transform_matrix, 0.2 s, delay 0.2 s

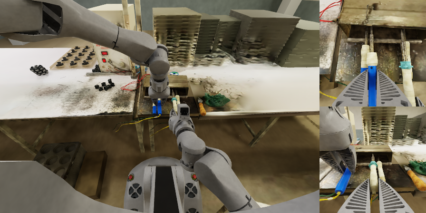R 279 -68 61, 93 2 -38, 2 -100 -1, 22. L 341 23 59, 37 0 -93, 2 -100 1, 22. Camera -225 23 544, 75 0 -67, -1 -100 0
right matrix: 0.376 0.019 0.926 0.279 0.002 -1.000 0.020 -0.068 0.927 -0.006 -0.376 0.061; gripper: 0.022
left matrix: 0.930 0.019 0.368 0.341 0.021 -1.000 0.000 0.023 0.368 0.007 -0.930 0.059; gripper: 0.022

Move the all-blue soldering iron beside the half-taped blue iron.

right matrix: 0.384 0.023 0.923 0.285 0.006 -1.000 0.023 -0.055 0.923 -0.003 -0.384 0.055; gripper: 0.000
left matrix: 0.929 0.009 0.369 0.343 0.010 -1.000 -0.001 0.047 0.369 0.004 -0.929 0.057; gripper: 0.000
